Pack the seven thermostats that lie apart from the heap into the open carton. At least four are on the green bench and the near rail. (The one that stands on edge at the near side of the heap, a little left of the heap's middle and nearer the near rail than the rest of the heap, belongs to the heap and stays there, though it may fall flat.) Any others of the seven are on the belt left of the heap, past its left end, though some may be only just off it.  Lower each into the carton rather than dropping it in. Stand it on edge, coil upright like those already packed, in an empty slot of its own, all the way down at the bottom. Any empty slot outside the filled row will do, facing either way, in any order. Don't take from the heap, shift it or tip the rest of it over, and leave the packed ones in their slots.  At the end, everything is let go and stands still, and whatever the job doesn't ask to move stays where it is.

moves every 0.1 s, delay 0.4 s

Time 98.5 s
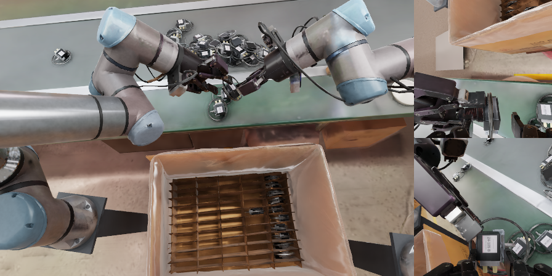C568 R512637340430571496543548577038 L505633341570571503429570494052

L501500499500500500460
L500500500500500500471
L500500499500500500477
L500500500500500500477
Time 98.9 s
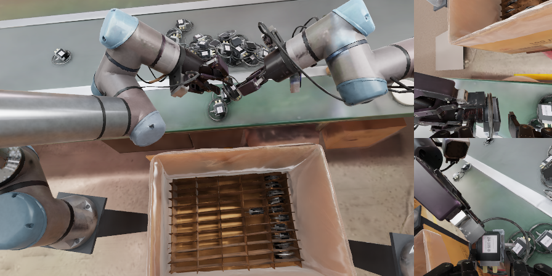C568 R512637340430571496543548577038 L506634341570571503429570494037

R500499500500500500514 L500500500500500500477
R500499500500500500514
R500499500500500500514
R500499500500500500514
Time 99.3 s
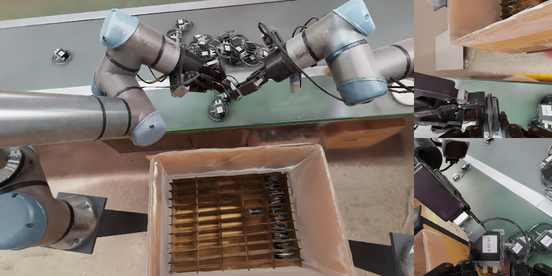C568 R512637340430571496543548577038 L506634341570571504429570494023

R502497501500500500513 L498498499
R504495501 L496496499
R512486502502499500500 L491488494501502501490
R519478502504497500500 L486480489503503502490
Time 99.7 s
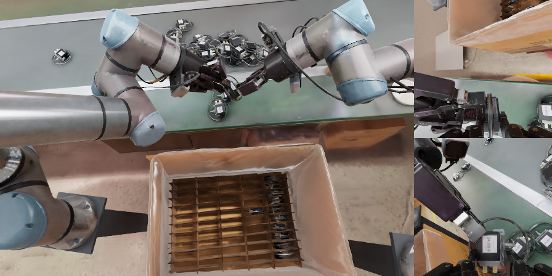C568 R512637339430571496543548576052 L506634341570571504429570494023

R528467503512489501500 L485471471507509506490
R535459503519481502500 L487464455512514510490
R537454503531469502500 L494461433517522515490
R538450504541459503500 L500460417521527519490
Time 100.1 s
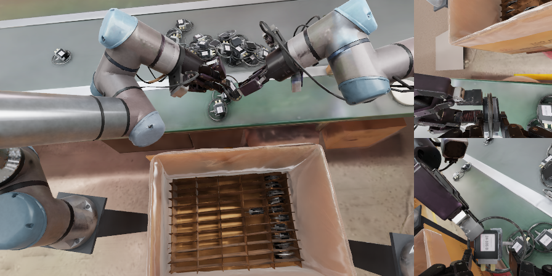C568 R514636340430571496543547577052 L505633341570571503429570495023

R537448505550451503500 L505466404523533522490
R537446505555445504500 L508472396524536523490
R536446505558442504500 L509483390523539524490
R536445505560440504500 L510492387522541524490
